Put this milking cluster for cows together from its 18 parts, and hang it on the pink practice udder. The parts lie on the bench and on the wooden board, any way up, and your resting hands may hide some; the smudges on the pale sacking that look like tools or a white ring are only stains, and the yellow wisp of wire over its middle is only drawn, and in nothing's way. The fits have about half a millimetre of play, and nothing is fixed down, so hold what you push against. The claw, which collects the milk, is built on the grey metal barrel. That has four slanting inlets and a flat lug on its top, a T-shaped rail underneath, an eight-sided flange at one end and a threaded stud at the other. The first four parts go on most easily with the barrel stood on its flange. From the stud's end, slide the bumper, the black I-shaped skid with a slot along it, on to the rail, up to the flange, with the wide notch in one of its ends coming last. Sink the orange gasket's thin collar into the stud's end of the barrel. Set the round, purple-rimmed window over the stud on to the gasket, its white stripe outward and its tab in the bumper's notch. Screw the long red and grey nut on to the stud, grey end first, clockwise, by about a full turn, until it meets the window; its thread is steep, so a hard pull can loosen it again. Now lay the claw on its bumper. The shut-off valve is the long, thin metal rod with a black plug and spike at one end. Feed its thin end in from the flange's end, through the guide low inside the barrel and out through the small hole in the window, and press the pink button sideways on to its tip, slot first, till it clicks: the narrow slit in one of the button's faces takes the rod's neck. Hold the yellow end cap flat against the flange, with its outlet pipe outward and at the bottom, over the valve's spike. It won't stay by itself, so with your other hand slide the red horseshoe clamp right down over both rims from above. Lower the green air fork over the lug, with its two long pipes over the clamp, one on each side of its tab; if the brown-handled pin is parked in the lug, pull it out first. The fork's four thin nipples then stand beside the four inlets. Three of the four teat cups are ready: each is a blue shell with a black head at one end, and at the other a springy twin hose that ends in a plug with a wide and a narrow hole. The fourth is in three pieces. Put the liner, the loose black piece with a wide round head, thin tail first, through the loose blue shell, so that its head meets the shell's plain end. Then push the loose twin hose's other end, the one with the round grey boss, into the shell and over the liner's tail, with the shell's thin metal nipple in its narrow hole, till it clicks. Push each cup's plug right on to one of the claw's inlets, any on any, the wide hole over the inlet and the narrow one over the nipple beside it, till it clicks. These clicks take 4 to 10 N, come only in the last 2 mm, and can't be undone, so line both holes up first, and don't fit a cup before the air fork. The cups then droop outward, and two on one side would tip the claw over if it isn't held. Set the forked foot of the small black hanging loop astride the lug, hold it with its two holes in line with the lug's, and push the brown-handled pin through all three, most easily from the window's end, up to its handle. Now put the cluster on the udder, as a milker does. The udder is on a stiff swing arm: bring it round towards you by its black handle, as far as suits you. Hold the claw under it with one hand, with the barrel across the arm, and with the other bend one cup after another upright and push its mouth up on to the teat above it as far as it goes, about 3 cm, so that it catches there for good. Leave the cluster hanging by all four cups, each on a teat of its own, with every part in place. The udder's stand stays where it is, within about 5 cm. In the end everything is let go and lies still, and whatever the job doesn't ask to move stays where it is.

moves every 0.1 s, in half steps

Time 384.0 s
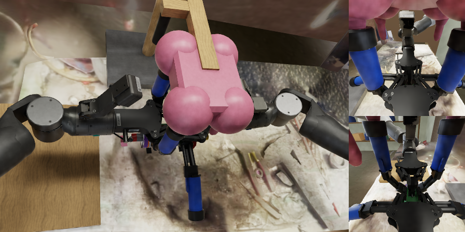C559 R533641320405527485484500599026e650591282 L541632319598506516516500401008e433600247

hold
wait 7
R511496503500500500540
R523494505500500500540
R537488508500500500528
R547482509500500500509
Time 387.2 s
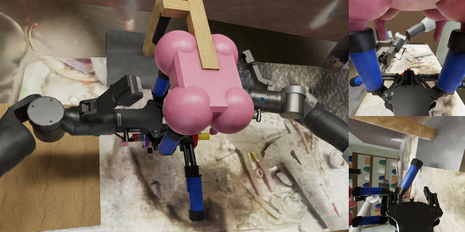C559 R549648353405526515529594519065e649601280 L541632319599505516516500401008e433600247

R499496504
R499496504
R499498504
R497496503
R497496500
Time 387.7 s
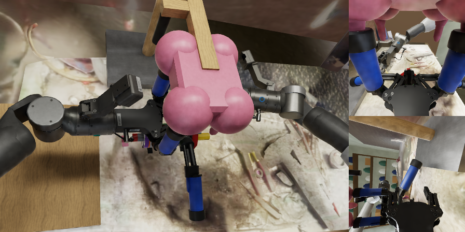C559 R549648354405526516528594518065e649602280 L541632319599505516516500401008e433600247

R499496501
R499496501
R499496501
R499496501
R499496501
R499496501
R499496501
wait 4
R487500505500500497500
R476502508500500494500
R461502509501500493500
R455506512501500493500
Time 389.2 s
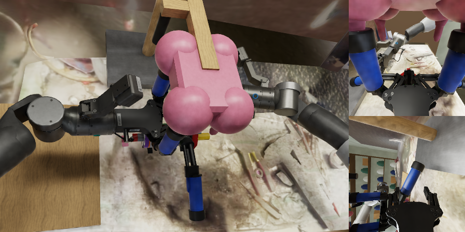C559 R543649355406529516531593518065e646602281 L541632319599505516516500401008e433600247

R452494510e472518512
R453484508e476520508
R473470502
R489458497
R499460499
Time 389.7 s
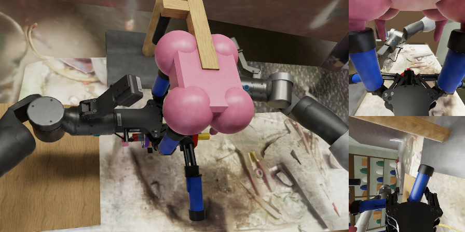C559 R535642356406530516532593518065e643603283 L541632319599505516516500401008e433600247

R500466500
R500480497e503514491
R501488499e501520490
hold
hold
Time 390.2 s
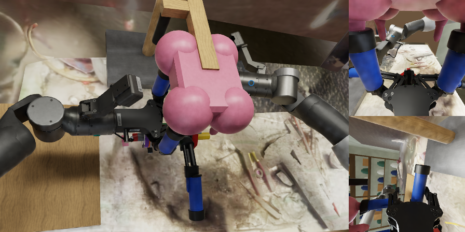C559 R535638356406529516532593518065e644604282 L541632319599505516516500401008e433600247

hold
hold
hold
hold
hold
R500500500500500500460
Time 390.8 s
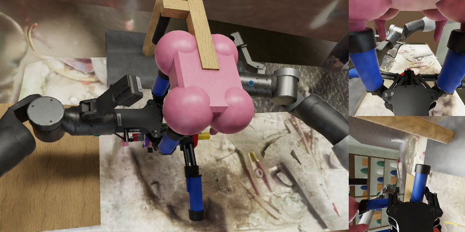C559 R535638356406530516532593518060e644604282 L541632319599505516516500401008e433600247

R500500500500500500460
R500500500500500500460
R500500500500500500465
R500500500500500500471
R500500500500500500471
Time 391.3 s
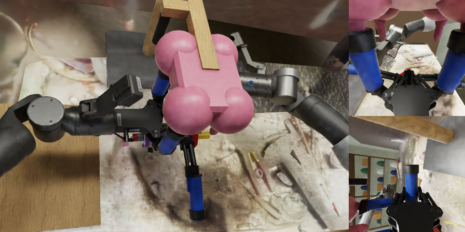C559 R535638356406530516532593518030e644605282 L541632319599505516516500401008e433600247

R500500500500500500471
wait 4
R501496501510500501490
R504494501520498502490
R508492500531498505490
R510492501538498506490
R508492497544498506490
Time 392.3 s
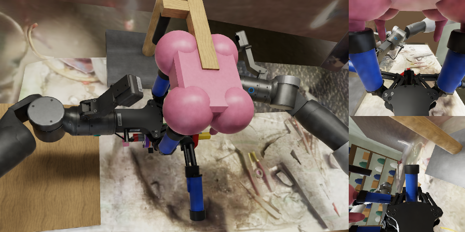C559 R536636355404521520528586542030e646606280 L541632319599505516516500401008e433600247

R507492496548498507490
R508494491551496507490e508526480
R508496489550498506490e505528480
R508494489548498507490
R507494484550496509490
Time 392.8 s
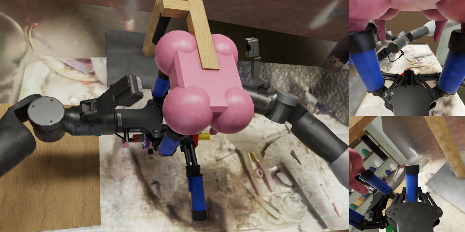C559 R536633352403504523520559578030e647611276 L541632319599505516516500401008e433600247

R508498483550498506490
R508504483548498505490
R508504480550496506490
R509506481550496506490e487530490
R509510481550498506490e486532489
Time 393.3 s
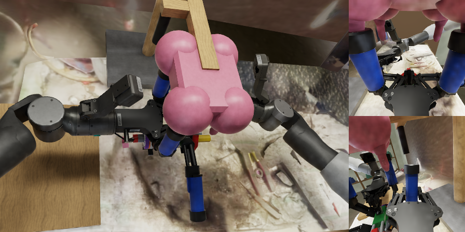C559 R537631347402487517514517597030e646615274 L541632319599505516516500401008e433600247

R509508481548498507490
R510510484543498505490
R508510486537498505490
R508510489528500502490
R508512491521500501490
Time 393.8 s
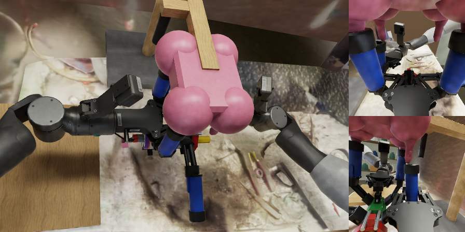C559 R538631342403477509512486598030e642619274 L541632319599505516516500401008e433600247

R507510496514500500490
R506512500508500500490
R506510500
R504510501
R504510501
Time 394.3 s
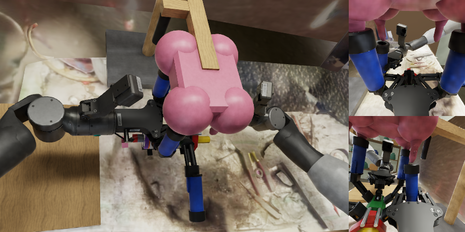C559 R538631341403475507512478597030e641620274 L541632319599505516516500401008e433600247

R504508501
R504508501
R504508501
R504508501
R504508501
R504508501
R504506501
R504504501
R504504501
R504504501
R503504500
R503502500
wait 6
R503500500499504499490
R504496498497506497490
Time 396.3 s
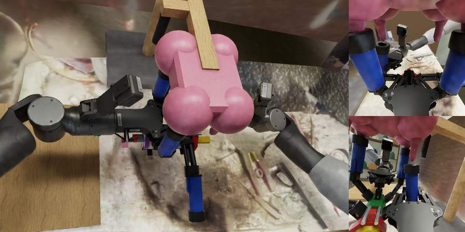C559 R539632342403476509514479597030e642620273 L541632319599505516516500401008e433600247

R503488497496504499490
R500480497
R498474496493500499490
R497468494487500499490
R497470492487500499490
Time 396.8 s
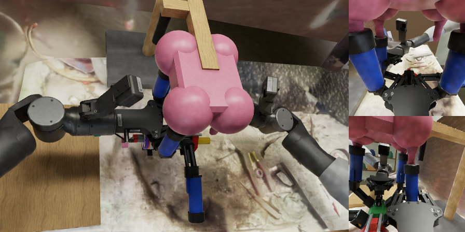C559 R539627341403479512516486598030e647617272 L541632319599505516516500401008e433600247

R497472489487500499490
R497476489489500500490
R494480489492500500490
R494484492
R496486493
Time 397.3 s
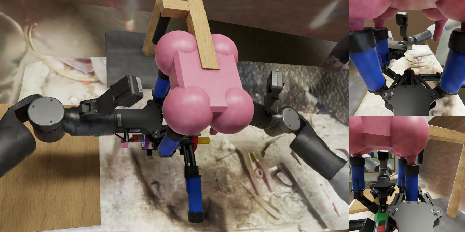C559 R539624340403481515517493598030e651615270 L541632319599506516516500401008e433600247

R496492496
R496494496
R494494497
R494494497
R494494497
R494494497
R496494499
R494494497
R497494497
R497496497
R496496499
R496496499
R496496499
R496494496494500503490
R496492493492500506490
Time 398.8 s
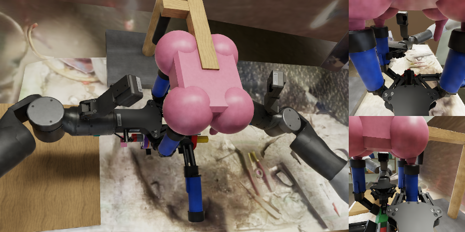C559 R539623339403480515517495598030e651615270 L541632319599506516516500401008e433600247

R496494493493500504490
R497494494
R497496497
R497496497
R497498497
R497498497
R497498497
R497498497
R497498497
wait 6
R499498499500500500518
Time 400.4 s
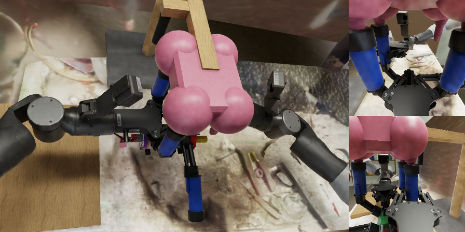C559 R539622339403480516517498599030e652615269 L541632319599506516516500401008e433600247

R499498501500500500518
R499498501500500500516
L497504497
L497504497
L499504499
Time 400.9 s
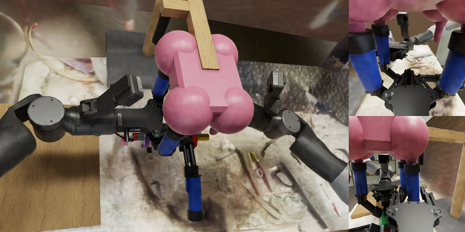C559 R538623338403480516517498599047e652615269 L541632320599505516516500401008e433600247

L499504499
L499504499
L499504499
L499504499
L499502499
L499502499
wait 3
R513502498500500500505
R524506495500500500505
R542510493
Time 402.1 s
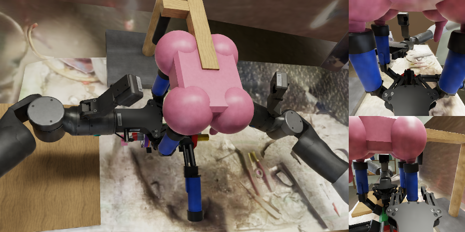C559 R541623338403480516517497599051e652614268 L541632319599505516516500401008e433600247

R551512490
R542518479511506483500
R526522467522512466500
R515518456532512461500
R509514453536510462500
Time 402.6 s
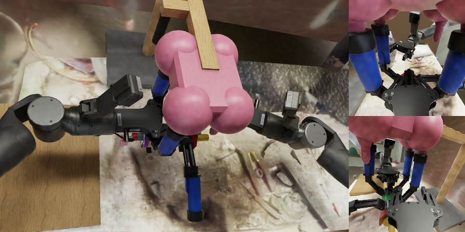C559 R549627333403496522522479595051e663606261 L541632319599505516516500401008e433600247

R506516453539510465500e537468455
R506516453540510467500e532472455
R506518453543506469500
R507516452546504472500
R507518452548502476500
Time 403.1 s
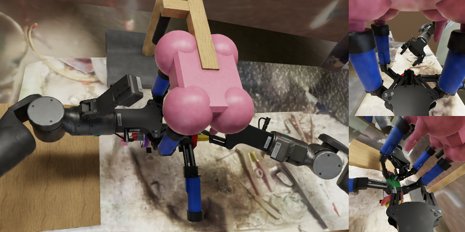C559 R552632322407514534516434573051e671598250 L541632319599505516516500401008e433600247

R506520450548498479500
R507522452549494483500
R509522453551490485500
R509524450548484488500
R509522450548482490500
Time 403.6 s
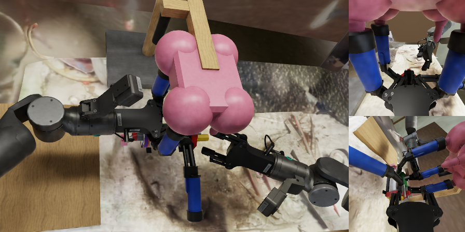C559 R553636310406511531501406534051e673595245 L541632319599505516516500401008e433600247

R510526455547478492500
R512526456545474493500
R512526459542470496500
R509524456540466496500
R510524457537462496500
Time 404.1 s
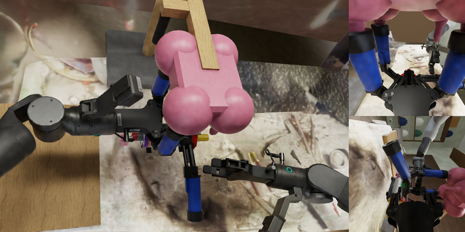C559 R556642298400506507493401492051e672597246 L541632319599505516516500401008e433600247

R510520460535460498500e487534510
R509518467528464499500e485536513
R508516472520468500500
R507512479516472498500
R504508484513478498500
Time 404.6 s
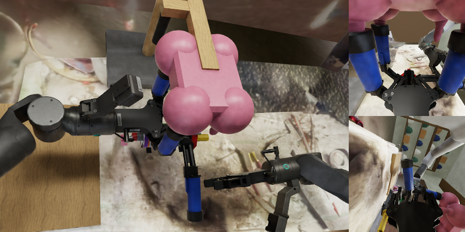C559 R558646289403509477498405470051e669604250 L541632319599505516516500401008e433600247

R501506490507486498500
R501504493503492500500
R503502497
hold
hold
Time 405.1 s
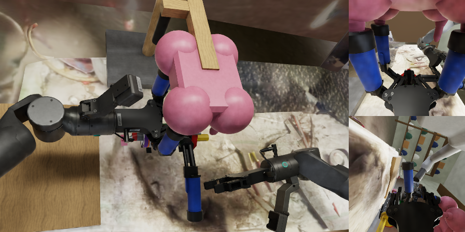C559 R558646288404509473500405467051e668605252 L541632319599505516516500401008e433600247

hold
R493506496
R484508493
R473512488500498500500
R467512485
R466510484
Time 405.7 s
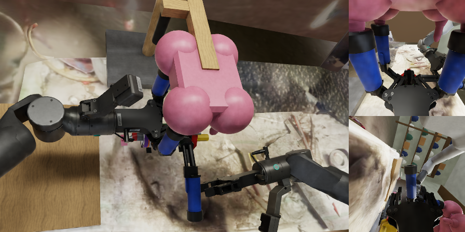C559 R553649286405510472500406467051e666608253 L541632319599505516516500401008e433600247

R466506487
R470504488
R476502491
R484500493
R490498496
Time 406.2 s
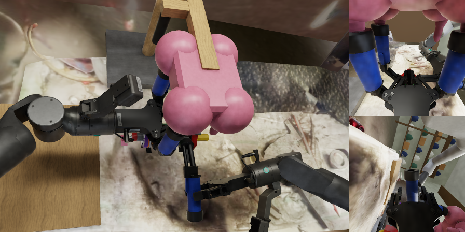C559 R547650284405510472500405467051e664610254 L541632319599505516516500401008e433600247

R496500496
hold
hold
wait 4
R500500500501500501460
R500500500501500501460
